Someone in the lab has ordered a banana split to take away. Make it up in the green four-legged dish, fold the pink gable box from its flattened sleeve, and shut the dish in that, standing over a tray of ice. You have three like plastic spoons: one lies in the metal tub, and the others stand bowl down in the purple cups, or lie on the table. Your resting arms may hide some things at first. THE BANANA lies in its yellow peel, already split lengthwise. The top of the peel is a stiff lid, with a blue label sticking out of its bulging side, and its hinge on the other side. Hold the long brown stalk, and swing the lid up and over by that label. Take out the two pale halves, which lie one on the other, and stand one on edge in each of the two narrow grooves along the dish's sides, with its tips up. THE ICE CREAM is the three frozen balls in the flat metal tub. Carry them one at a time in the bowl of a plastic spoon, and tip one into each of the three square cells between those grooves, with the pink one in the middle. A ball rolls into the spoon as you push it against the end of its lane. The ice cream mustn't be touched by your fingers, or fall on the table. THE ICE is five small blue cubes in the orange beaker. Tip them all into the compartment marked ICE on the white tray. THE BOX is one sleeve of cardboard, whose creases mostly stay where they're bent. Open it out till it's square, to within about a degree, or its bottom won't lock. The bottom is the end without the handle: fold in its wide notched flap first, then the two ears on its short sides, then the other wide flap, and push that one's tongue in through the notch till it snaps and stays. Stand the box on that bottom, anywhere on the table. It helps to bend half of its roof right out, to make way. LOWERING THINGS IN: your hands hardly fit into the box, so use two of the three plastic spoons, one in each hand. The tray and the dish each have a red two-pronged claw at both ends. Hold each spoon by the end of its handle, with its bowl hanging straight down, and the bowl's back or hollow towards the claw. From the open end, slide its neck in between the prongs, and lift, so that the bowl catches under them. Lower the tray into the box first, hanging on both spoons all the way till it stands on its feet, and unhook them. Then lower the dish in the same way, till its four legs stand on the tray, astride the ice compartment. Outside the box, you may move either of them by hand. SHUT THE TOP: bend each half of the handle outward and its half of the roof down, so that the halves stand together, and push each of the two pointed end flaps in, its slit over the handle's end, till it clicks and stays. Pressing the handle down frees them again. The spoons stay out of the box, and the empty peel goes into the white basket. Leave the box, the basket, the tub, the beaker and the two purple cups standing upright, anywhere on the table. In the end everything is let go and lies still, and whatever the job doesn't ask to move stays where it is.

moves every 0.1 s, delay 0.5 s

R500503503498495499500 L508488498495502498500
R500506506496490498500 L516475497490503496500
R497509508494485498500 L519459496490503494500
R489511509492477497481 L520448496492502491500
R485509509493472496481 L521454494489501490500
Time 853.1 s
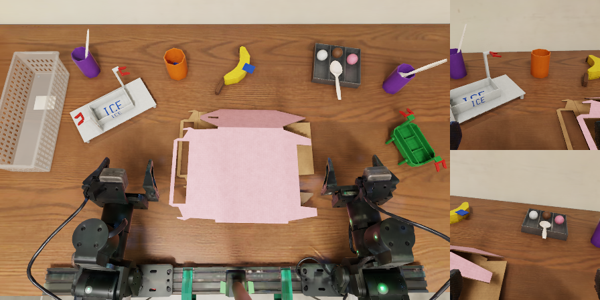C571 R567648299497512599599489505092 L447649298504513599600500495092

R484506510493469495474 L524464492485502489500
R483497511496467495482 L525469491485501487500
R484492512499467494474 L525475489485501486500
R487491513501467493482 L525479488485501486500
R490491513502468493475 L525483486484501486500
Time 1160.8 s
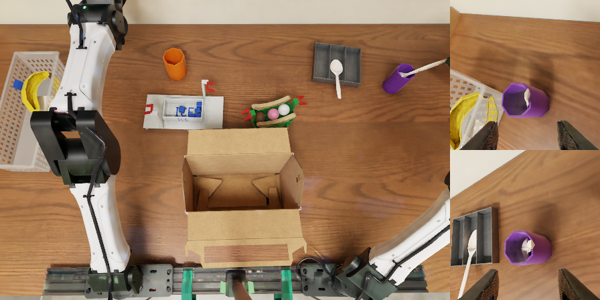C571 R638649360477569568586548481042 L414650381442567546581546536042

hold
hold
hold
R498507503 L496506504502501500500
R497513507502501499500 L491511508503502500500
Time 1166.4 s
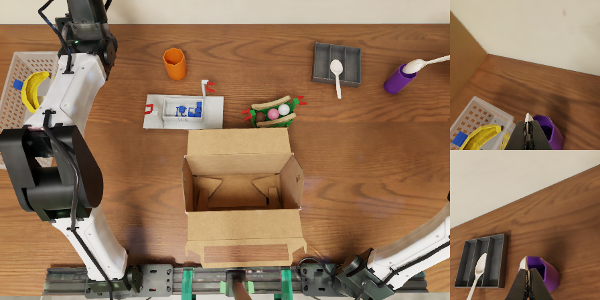C571 R637640361482553583589545490003 L407637379437542565577540549004

R457463494502495492498 L528493482498510491497
R458473493501495492498 L529495482498510490497
R458479493500496492498 L529494482498510490497
R458481493500496492498 L529492482498510490497
R457480493501496492498 L529492481499510490497
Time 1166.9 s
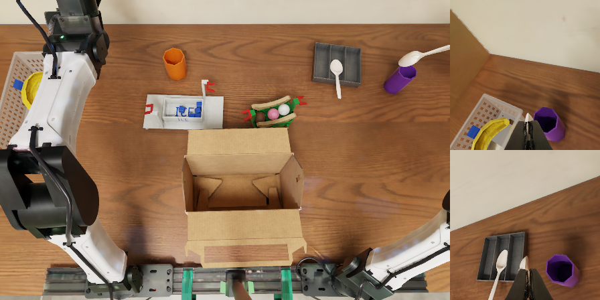C571 R626629360480553582590542495003 L410629373441546567581538545004

R457480492501496492498 L529493480499510490497
R458481492501496492498 L528495480498510490497
R458483492501496492498 L527497480498509490497
R459484492501496492498 L527500480498509490497
R460485491500497493498 L526502480497509490497
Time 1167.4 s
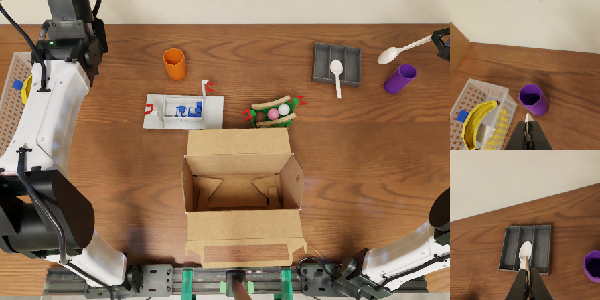C571 R608624360477557579593537501003 L416629366453556568588532534004

R460485492500497493498 L525503480497509490497
R460486492501497493498 L525504480497509491497
R461487492501498494498 L524505480497509491497
R461487491500498494498 L524506480497508491497
R462487491500498494498 L524506480497509491497
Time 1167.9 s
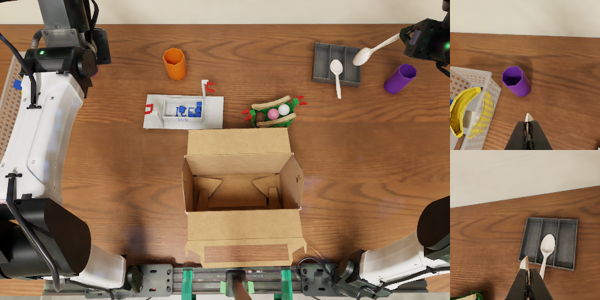C571 R589622359475561575595530507003 L422629358465563569594525525004

R463486492501498495498 L523506480497508491497
R463483493502499495498 L523506479497509491497
R463482494503499495498 L523507479497509491497
R464481495503499495498 L522507479497508491497
R464480496503499495498 L520509480497507492497
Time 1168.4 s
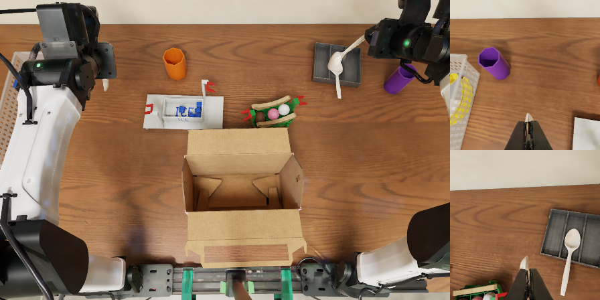C571 R569623358474567569596522515003 L429633350479570568598516514004

R464479498504499495498 L519511481497507492497
R464482500504499496498 L518512482497507493497
R464489501502499496498 L516512486498505494497
R464494502500499496498 L514512489499504496497
R464496502500499496498 L513511492501503497497
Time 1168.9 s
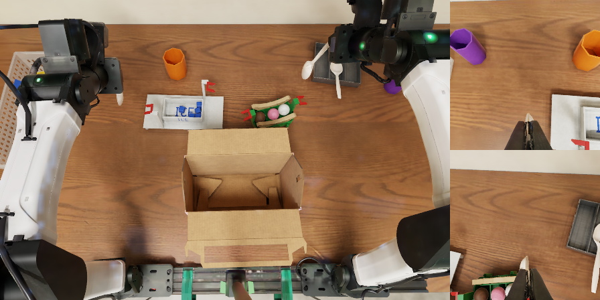C571 R553625356473572564596517521003 L434636344491574566600508505004

R463495502501499496498 L513509494501502498497
R463495502501499496498 L512507495
R464494503502499496498 L512506496
R464498503501499496498 L512504496
R464501503501499496498 L512503496
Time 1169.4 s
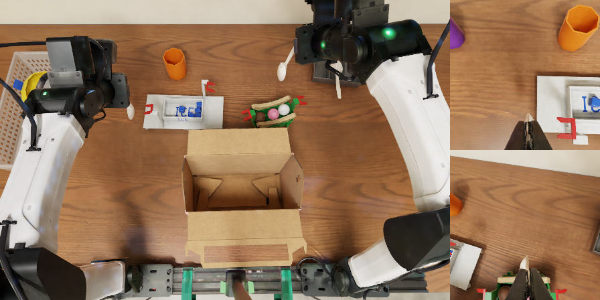C571 R535623354473574561595511528003 L438643339498578563600502500004

R465502503501500497498 L511501496
R466506503501500497498 L511499497
R467508503501500497498 L510497497
R468509503502499497498 L509495498
R475514503 L509495498
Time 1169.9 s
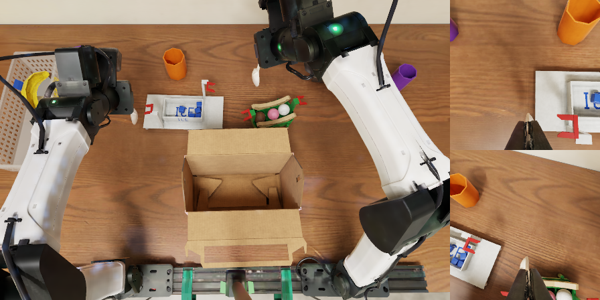C571 R517627354474578556594506535003 L439648338499578563600501500004

R483516503 L509495498
R490517503502502500498 L509495498
R497516500 L506496498
R498514501 L503498498
R498514501
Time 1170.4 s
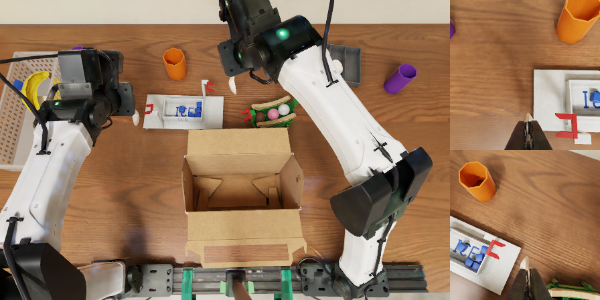C571 R502634353476581553592501540003 L439649338499578563600501500004

R499516500
R499513499
R499510499
R499508500
R499507500
